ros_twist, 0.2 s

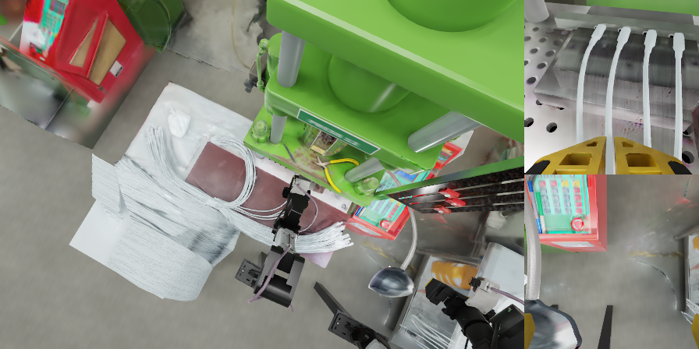R 275 -243 305, 46 1 -89, 0 -100 -2, 94. L 410 260 56, 87 19 -46, 22 -98 0, 3. Camera 201 313 1107, 15 8 -99, 47 -88 0

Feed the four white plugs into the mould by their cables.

right_twist: {linear: {x: 0.000, y: 0.000, z: 0.000}, angular: {x: 0.00, y: 0.00, z: 0.00}}
right_gripper: {position: 0.094}
left_twist: {linear: {x: -0.001, y: -0.003, z: 0.000}, angular: {x: 0.00, y: 0.00, z: 0.00}}
left_gripper: {position: 0.000}
